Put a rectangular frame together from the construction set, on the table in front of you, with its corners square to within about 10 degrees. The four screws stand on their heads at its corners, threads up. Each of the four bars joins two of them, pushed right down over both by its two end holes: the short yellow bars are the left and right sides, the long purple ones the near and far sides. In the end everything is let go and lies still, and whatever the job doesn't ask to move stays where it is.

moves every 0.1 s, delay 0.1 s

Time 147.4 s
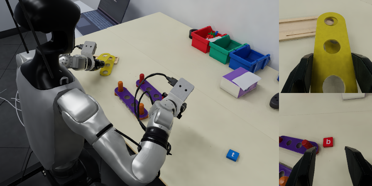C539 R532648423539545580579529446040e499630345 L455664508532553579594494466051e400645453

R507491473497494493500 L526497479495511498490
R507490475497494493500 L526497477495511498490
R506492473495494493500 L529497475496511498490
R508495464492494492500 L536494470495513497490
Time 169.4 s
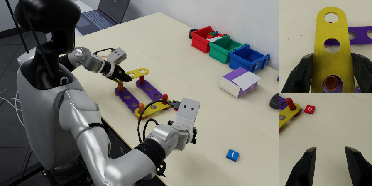C539 R534649396530558576592504461040e489616330 L487659476568561541551501414051e417644460

hold
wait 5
L498503500
L497506501500499499490
L497506501
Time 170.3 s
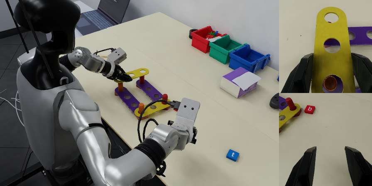C539 R534649396530558576592504461040e489616330 L487660476568561541552500414051e416645460

L498506502
L500507500
L499507500
L499507500
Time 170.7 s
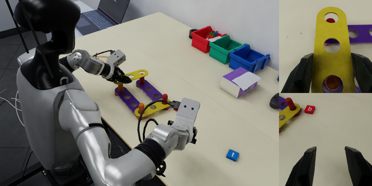C539 R534649396530558576592504461040e489616330 L487662477568560541552500415051e415645459

L499508500
L499507500
L499506501
L498506502
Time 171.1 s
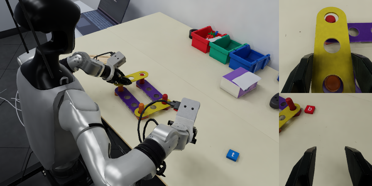C539 R534649396530558576592504461040e489616330 L487664477568560541552500415051e414646458

L496506500
L495504498
L498502497
L502501497
